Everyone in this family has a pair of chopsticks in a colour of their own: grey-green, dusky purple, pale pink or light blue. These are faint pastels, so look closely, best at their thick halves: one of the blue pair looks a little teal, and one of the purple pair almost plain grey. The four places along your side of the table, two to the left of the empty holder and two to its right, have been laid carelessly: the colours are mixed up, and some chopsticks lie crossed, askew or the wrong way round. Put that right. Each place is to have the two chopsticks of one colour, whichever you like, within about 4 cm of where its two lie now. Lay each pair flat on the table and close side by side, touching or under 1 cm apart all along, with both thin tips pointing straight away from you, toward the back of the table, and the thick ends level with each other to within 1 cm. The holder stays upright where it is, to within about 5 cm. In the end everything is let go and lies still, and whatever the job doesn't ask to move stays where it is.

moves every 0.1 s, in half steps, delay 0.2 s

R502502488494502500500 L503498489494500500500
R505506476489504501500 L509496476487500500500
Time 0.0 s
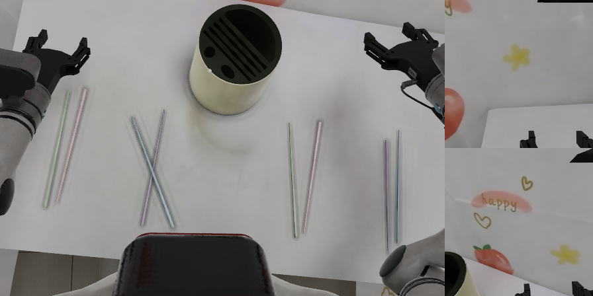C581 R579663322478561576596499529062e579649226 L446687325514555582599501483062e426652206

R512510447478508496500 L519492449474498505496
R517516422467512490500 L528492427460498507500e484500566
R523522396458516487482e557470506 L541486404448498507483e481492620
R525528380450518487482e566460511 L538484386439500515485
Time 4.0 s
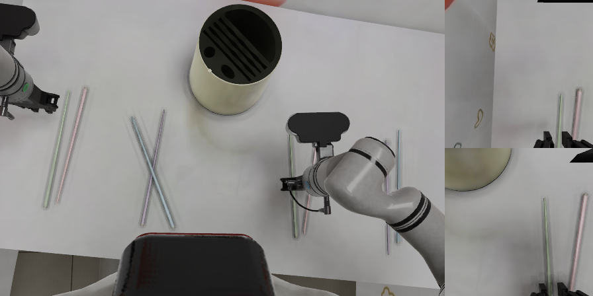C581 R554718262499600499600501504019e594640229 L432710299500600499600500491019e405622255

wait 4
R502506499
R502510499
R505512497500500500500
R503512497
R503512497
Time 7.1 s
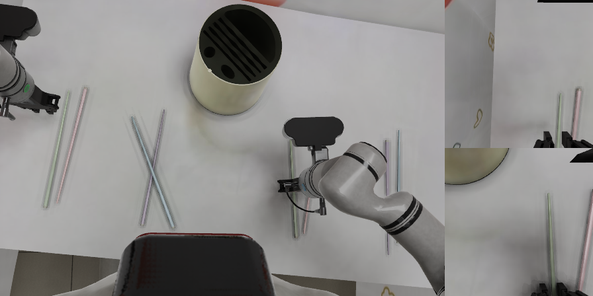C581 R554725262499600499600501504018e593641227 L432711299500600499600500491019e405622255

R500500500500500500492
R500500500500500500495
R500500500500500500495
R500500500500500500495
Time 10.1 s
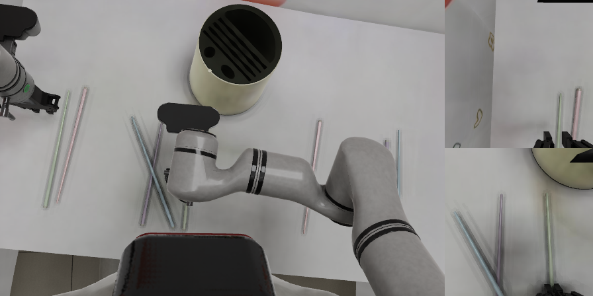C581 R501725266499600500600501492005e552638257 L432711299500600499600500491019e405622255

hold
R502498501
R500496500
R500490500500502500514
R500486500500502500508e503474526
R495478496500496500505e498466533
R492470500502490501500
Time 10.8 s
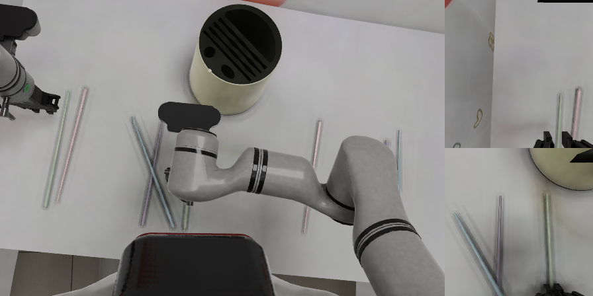C581 R501724265500600500600500490013e552637258 L432711299500600499600500491019e405622255

R473478479500472500500
R458486465501456498500
R445494452500448500500e442472512
R447498455500448500500e442468512
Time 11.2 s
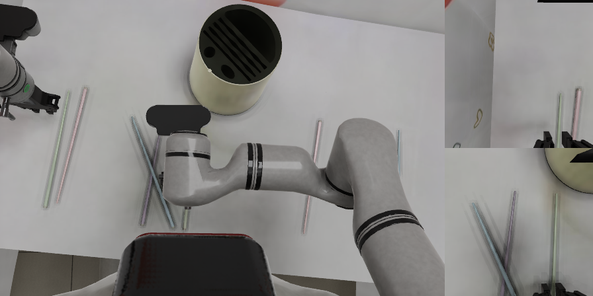C581 R496719262500600500599500510013e548632262 L432711299500600499600500491019e405622255

R464498473500466500505
R479498481500484500505
R492500491500494500500
R497500495e496488507
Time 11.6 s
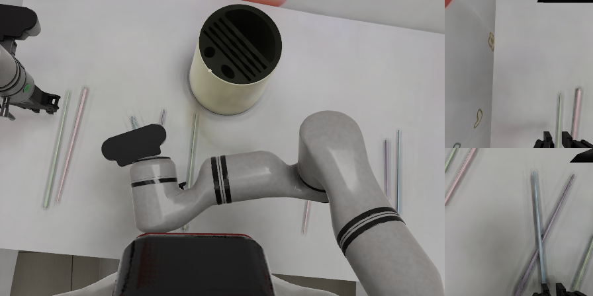C581 R489719256500600500594500535017e540628264 L432711299500600499600500491019e405622255

Re498488508
hold
hold
hold
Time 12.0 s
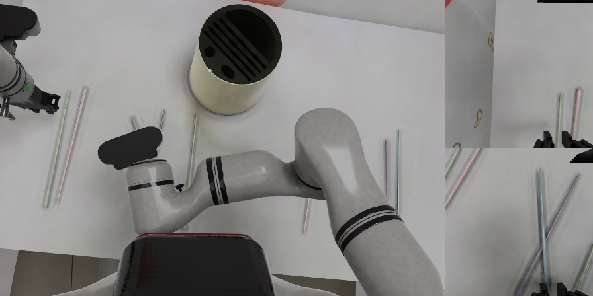C581 R488719255500600500593500536017e539627264 L432711299500600499600500491019e405622255

hold
R499506498
R497510495
R497510495500498500500
R497510495e489482509
R497512495e488476511
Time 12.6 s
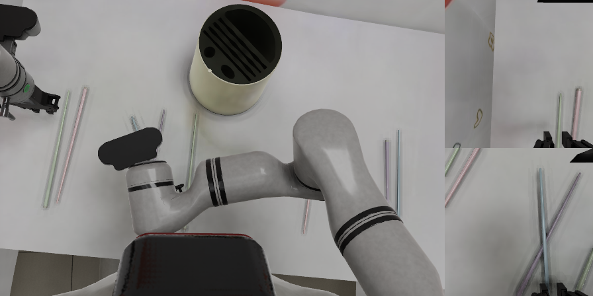C581 R488720255500600500593500536017e538626264 L432711299500600499600500491019e405622255

R498510501
R500512500
R499512498
R499508498e490484505
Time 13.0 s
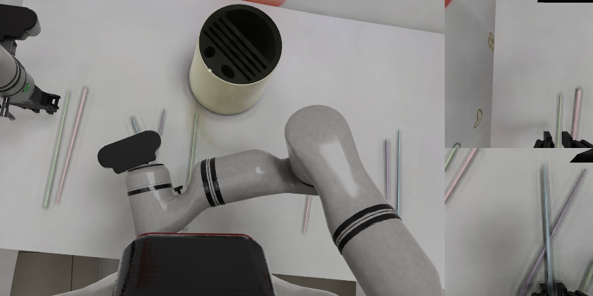C581 R488723255500600501593500536017e537624265 L432711299500600499600500491019e405622255

R499506498e489480509
R499504504
R499504502
R500504500
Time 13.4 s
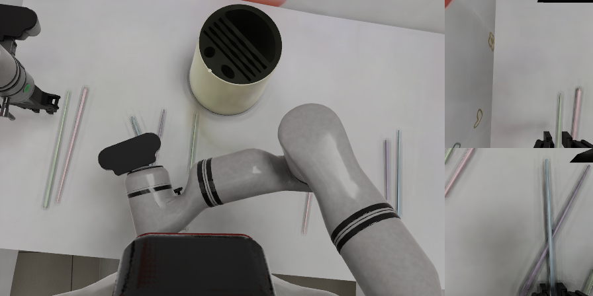C581 R488724254500600500593500537017e535623265 L432711299500600499600500491019e405622255

R500506500
R501506498e493488504
R499506498e491488503
R497504503
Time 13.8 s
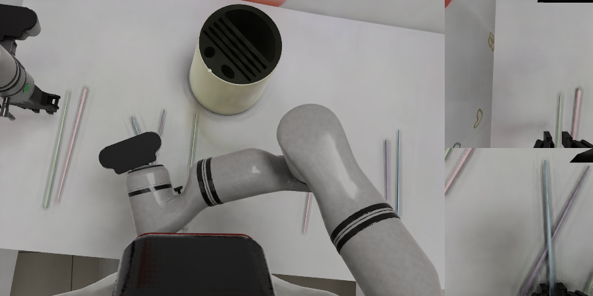C581 R488725254500600500593500536017e535622266 L432711299500600499600500491019e405622255

R499506502
R500500500
hold
R500498500
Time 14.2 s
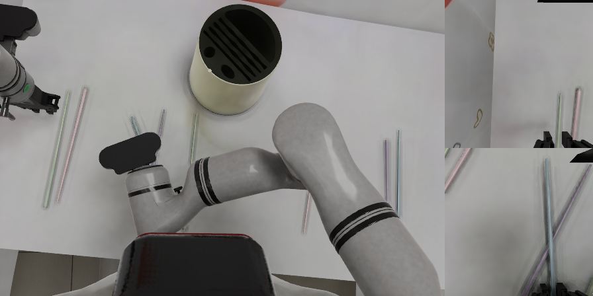C581 R488726254500600500593500537017e534621266 L432711299500600499600500491019e405622255

hold
R500500500
R500504500
R500502500499500502482
R500500500499500502482
R501500502500500500493
R499500502500500500494
R500500500500500500494
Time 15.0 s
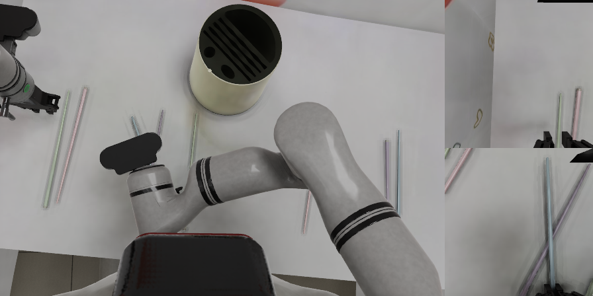C581 R488726254499600500593501536006e535621266 L432711299500600499600500491019e405622255

R501500498500500500494
hold
hold
hold
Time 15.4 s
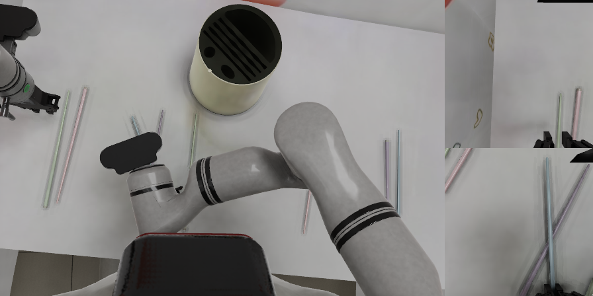C581 R488726254499600500593501536006e535621266 L432711299500600499600500491019e405622255

R500492500
R500484500
R506468502
R514458502
R540464499500506500495
R564476496500508500495
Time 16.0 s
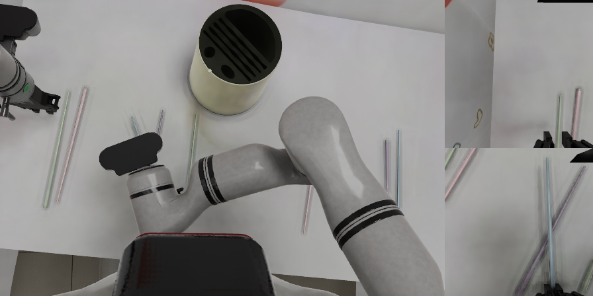C581 R489720253499600500593501537006e538619268 L432711299500600499600500491019e405622255

R598490494501510498495
R616498491502512499495
R628500490501514498495
R628500490500514500495e642524478
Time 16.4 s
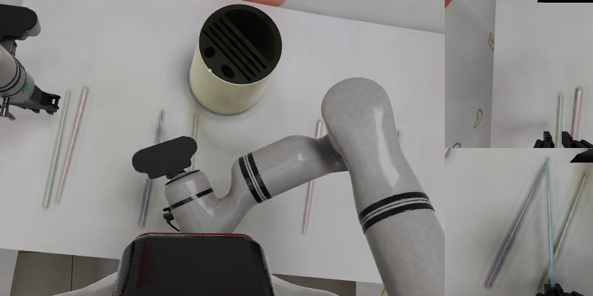C581 R507717250499600500595501531006e553617271 L432711299500600499600500491019e405622255

R631500493500514500495e657530455
R635502488501516498495
R638502493501516498495
R633502494500516500495e647476406
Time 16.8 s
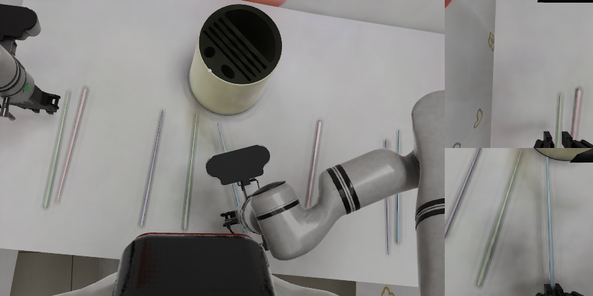C581 R533717247499600500597501523006e581618264 L432711299500600499600500491019e405622255

R636500499501516498495e641468384
R643502491499520498495
R640500498499518498495
R642500501501516496495e568422399
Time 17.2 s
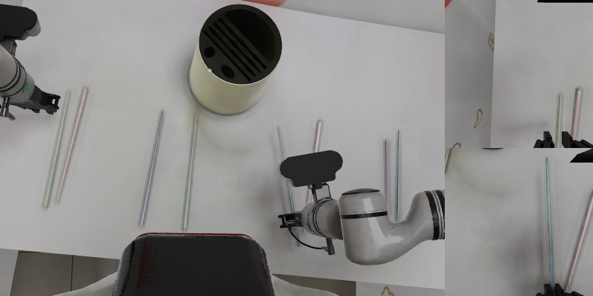C581 R559717246498600500599502514006e606610247 L432711299500600499600500491019e405622255

R639498504501516496495e551432400
R640500494497520497495
R635498503498518499495
R633498509501516498495e510452461
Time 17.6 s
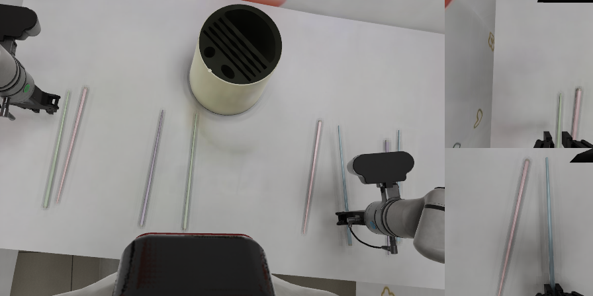C581 R587717247499600499600501505006e618596230 L432711299500600499600500491019e405622255

R614506511502516499495e507486462
R592516498500516500495
R557516498500512500495
R530512503500508500495
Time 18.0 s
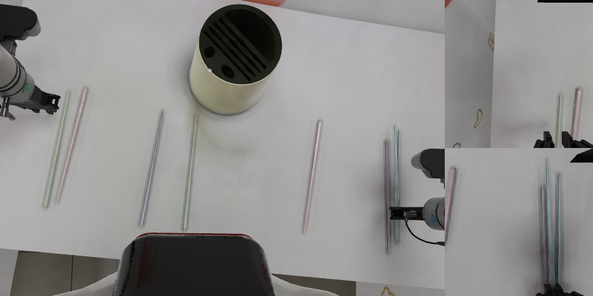C581 R611719248500600500600500498006e619589224 L432711299500600499600500491019e405622255

R508508500e502516488
Re502510488
R498502493
hold
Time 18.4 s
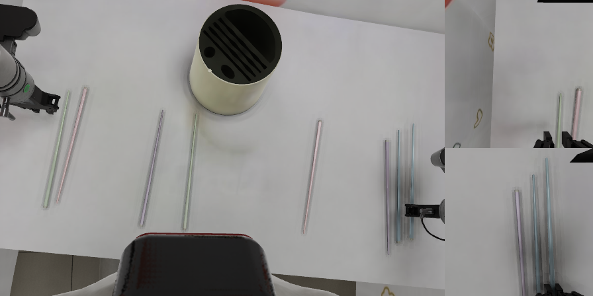C581 R615720249500600500600500494006e620590223 L432711299500600499600500491019e405622255

hold
hold
hold
hold
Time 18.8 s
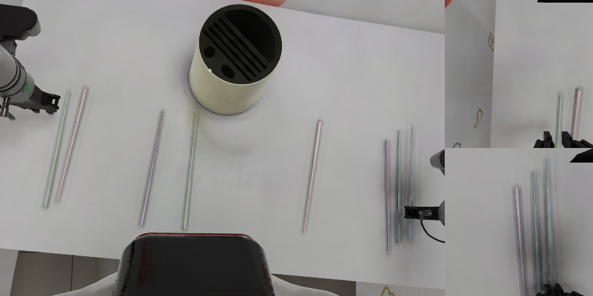C581 R615720249500600500600500494006e620591222 L432711299500600499600500491019e405622255

hold
R501506496
R502510494
R500518494
R499526496
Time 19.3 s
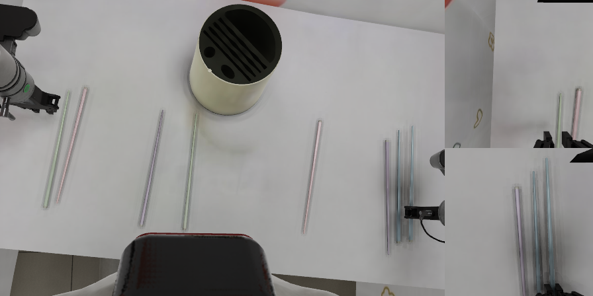C581 R616721248500600500600500494006e620592222 L432711299500600499600500491019e405622255

R499522498
R498514499
R500504500
R498498499
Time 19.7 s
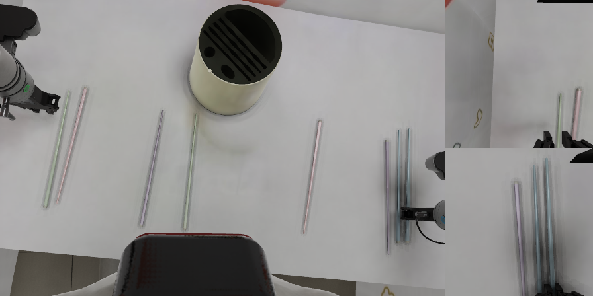C581 R616725248500600500600500494006e620595222 L432711299500600499600500491019e405622255

R500490500500500500514e501496490
R504484499500500500507e502490488
R504484499
R501486502
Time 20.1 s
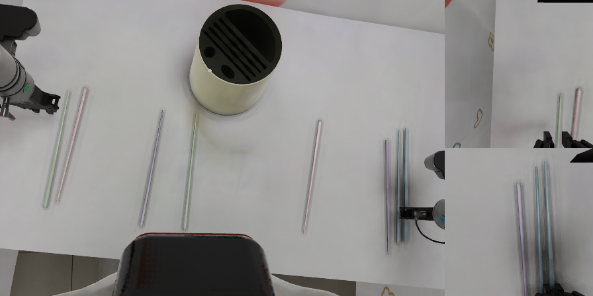C581 R615723248499600500600501495014e620594222 L432711299500600499600500491019e405622255

R499490525
R498494541
R493496552502500501510
R488498548500500500510
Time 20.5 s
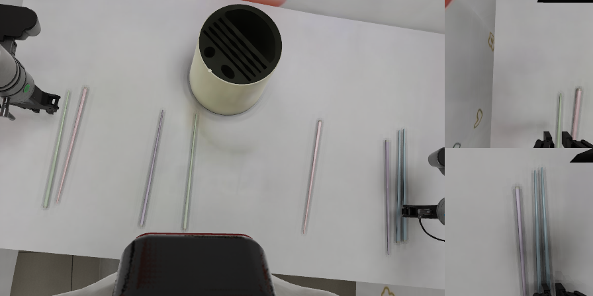C581 R616721252500600500600500494013e620594223 L432711299500600499600500491019e405622255

R492506533500500500517
R495514517501500502512
R498518501499500502508
R496518501
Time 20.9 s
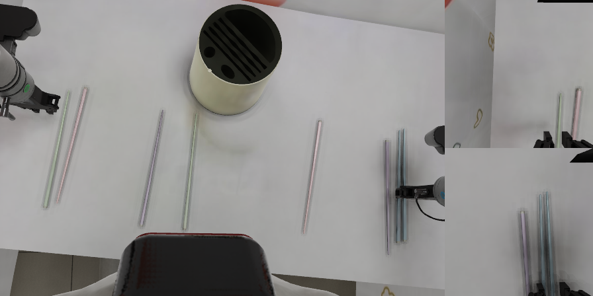C581 R614722259500600500600500495031e619596227 L432711299500600499600500491019e405622255

R496512499
R498506501
R499506502500500500488
R499506502500500500488
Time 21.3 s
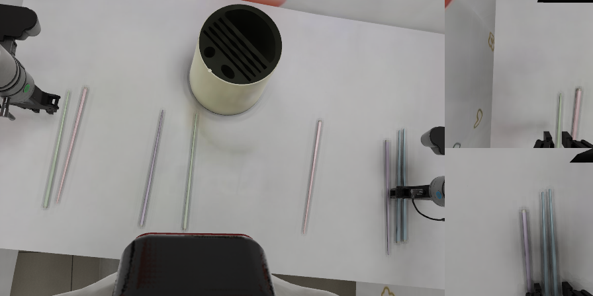C581 R614725258499600500600501494033e618598227 L432711299500600499600500491019e405622255

R499504502500500500470
R498502501500500500476
R499500502500500500488
R499500502500500500489
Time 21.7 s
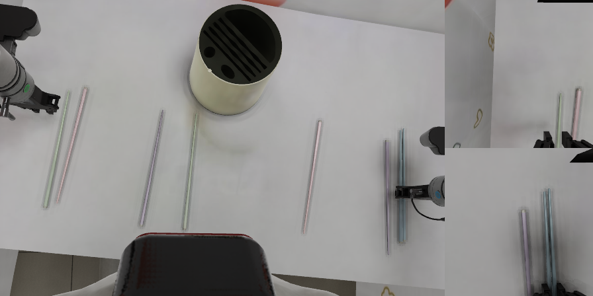C581 R614725258499600499600501494011e618599228 L432711299500600499600500491019e405622255

R498500501500500500489
R500500500500500500489
hold
R500498500
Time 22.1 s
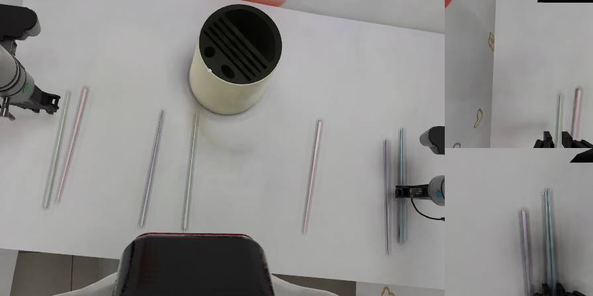C581 R614725259499600500600501495011e618599228 L432711299500600499600500491019e405622255

R500496500
R500490500500500500514
R502484501500500500507
R499474502
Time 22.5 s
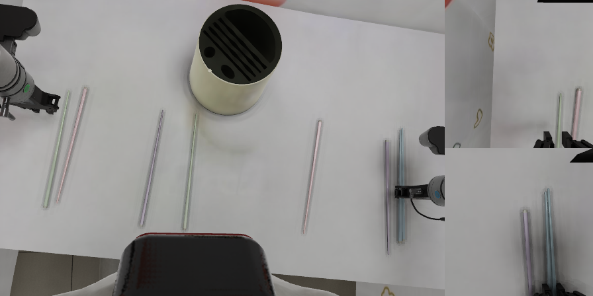C581 R613725258499600499600501495013e618598228 L432711299500600499600500491019e405622255

R497468503
R483476509
R469484512501496498500
R467492511501494498500
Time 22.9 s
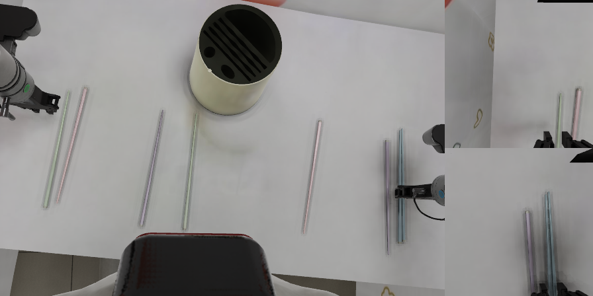C581 R611720259499600499600501494018e619595228 L432711299500600499600500491019e405622255

R478496510501496498500
R488500505
R494500500
hold
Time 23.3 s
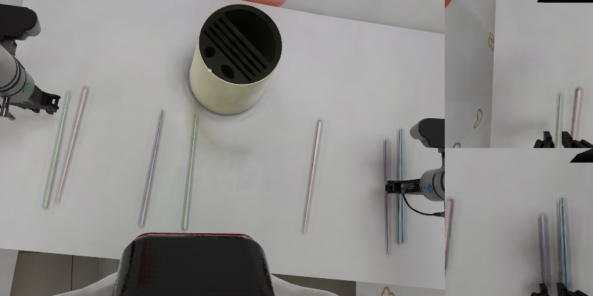C581 R606719261500600500600500496018e618594230 L432711299500600499600500491019e405622255

hold
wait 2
R502506501
R502510501
R498522501
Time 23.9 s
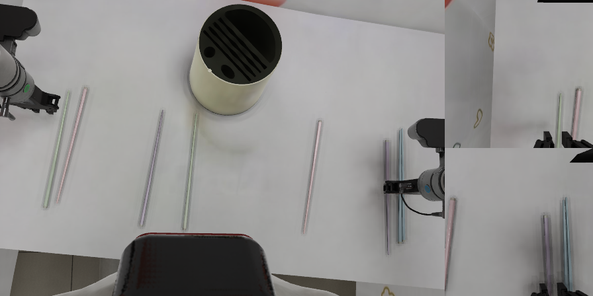C581 R606719261500600499600500496018e618595230 L432711299500600499600500491019e405622255

R498530501
R496526499
R496518499
R498512499
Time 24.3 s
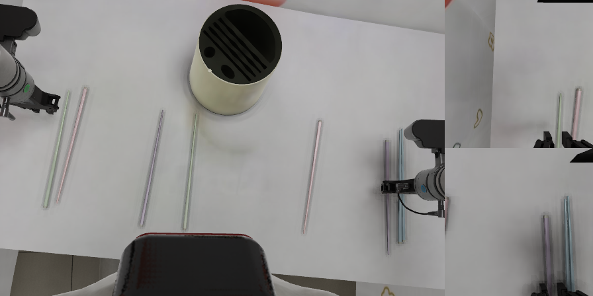C581 R606724261500600500600500497018e618598231 L432711299500600499600500491019e405622255

R498510499
R499506498500500500482
R499502498500500500482
R499500498499500502492
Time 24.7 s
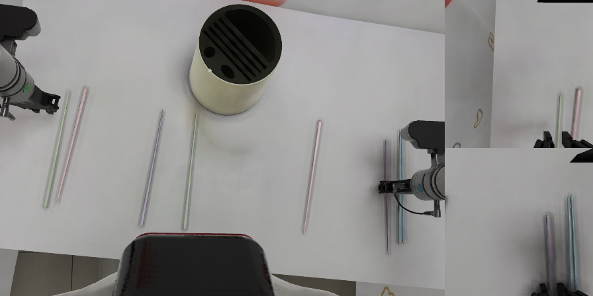C581 R606725261500600500600500497008e617600231 L432711299500600499600500491019e405622255

hold
hold
hold
hold
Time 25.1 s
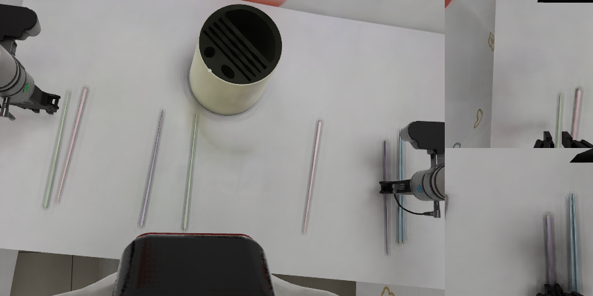C581 R606726261499600499600501497005e617599231 L432711299500600499600500491019e405622255

R500492500
R502486501
R496470501500494500496
R487460500501490498496
R464464502502472499496
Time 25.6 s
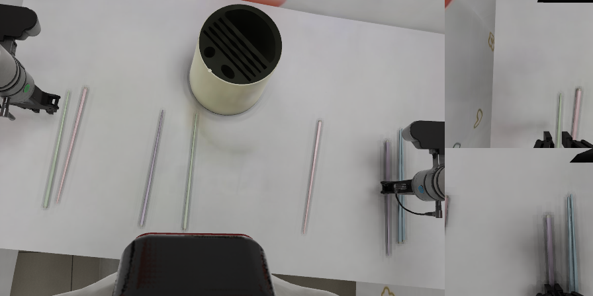C581 R605723260499600499600501498005e618597231 L432711299500600499600500491019e405622255

R444474500502454501496
R411488496500434500496
R392496497501418498496
R369500498501410502496e476556545
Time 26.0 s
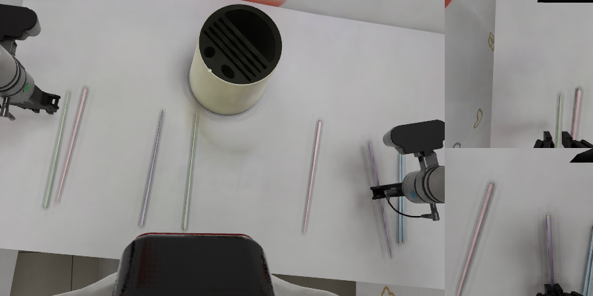C581 R594717259500600499596500529005e617596234 L432711299500600499600500491019e405622255

R370500501501408502496e466568552
R366502500499410502496
R364502501500408500496
R363500505501406502496e413564580
